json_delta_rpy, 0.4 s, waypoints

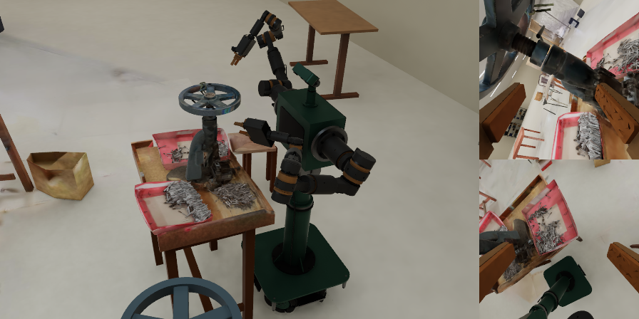R 183 -491 426, 58 -1 -81, -51 -78 -36, 72. L 327 -21 322, 58 -81 -11, -45 -21 -87, 55. Camera 872 1473 1243, -28 -78 -56, -94 34 0

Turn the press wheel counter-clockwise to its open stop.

{"right": {"rotation": {"roll": 0.1, "pitch": 0.1, "yaw": 0.1}}, "left": {"position": {"x": -33.5, "y": 32.3, "z": 90.1}, "rotation": {"roll": 11.0, "pitch": -24.8, "yaw": -10.6}}}
